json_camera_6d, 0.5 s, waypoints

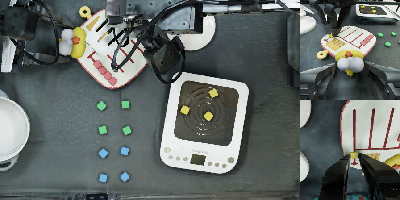R -60 -143 847, -16 -1 99, -73 68 -11, 13. L -158 -109 853, 81 14 57, -13 99 -6, 54. Camera 884, 11 0 -99
{"right": {"position": [-0.060, -0.143, 0.847], "rotation": [0.669, 0.735, 0.114, -0.727, 0.678, -0.108], "gripper": 0.013}, "left": {"position": [-0.158, -0.109, 0.853], "rotation": [0.573, 0.027, -0.819, -0.133, 0.989, -0.060], "gripper": 0.054}}

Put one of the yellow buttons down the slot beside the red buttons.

{"right": {"position": [-0.052, -0.133, 0.845], "rotation": [0.681, 0.723, 0.112, -0.716, 0.690, -0.102], "gripper": 0.000}, "left": {"position": [-0.158, -0.109, 0.852], "rotation": [0.571, 0.027, -0.820, -0.133, 0.989, -0.060], "gripper": 0.014}}
